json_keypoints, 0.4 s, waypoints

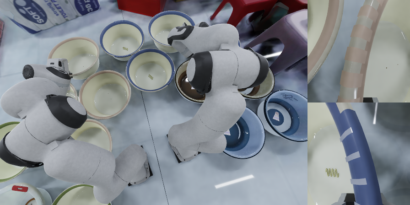R 600 -434 188, 47 1 -88, -88 0 -47, 8. L 668 369 177, 40 -18 -90, 83 -36 44, 8. Camera 75 -2 926, 26 -10 -96, -38 -93 0
{"right": {"points": [543.4, -435.4, 294.2, 612.6, -434.3, 195.1, 587.5, -434.3, 181.7]}, "left": {"points": [620.0, 390.6, 284.7, 679.0, 364.1, 182.7, 656.1, 374.1, 170.6]}}

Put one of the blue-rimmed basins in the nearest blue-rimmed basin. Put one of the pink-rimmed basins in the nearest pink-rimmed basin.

{"right": {"points": [511.0, -404.9, 369.5, 582.5, -404.0, 272.6, 565.5, -404.1, 262.1]}, "left": {"points": [568.7, 381.3, 381.8, 633.1, 352.6, 284.2, 617.4, 359.5, 273.9]}}
